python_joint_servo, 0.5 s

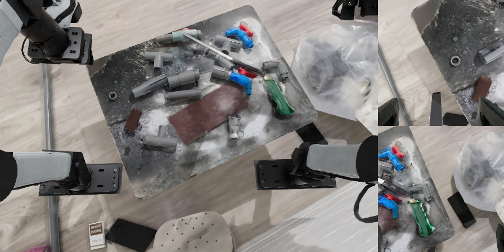R joints -14 77 99 -85 -5 -11, 271 -335 323, 47 -2 -88, -2 -100 1, 98. L joints -6 78 74 -77 0 -1, 250 260 194, 17 -2 -99, -7 -100 1, 71. Camera -90 15 731, 31 -3 -95, -3 -100 2
right.servo_j([-0.240, 1.341, 1.725, -1.475, -0.091, -0.193])
right.gripper.move(0.098)
left.servo_j([-0.101, 1.354, 1.287, -1.336, 0.006, -0.025])
left.gripper.move(0.071)

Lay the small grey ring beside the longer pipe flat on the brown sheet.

left.servo_j([-0.267, 1.563, 1.000, -1.026, 0.005, -0.220])
left.gripper.move(0.057)
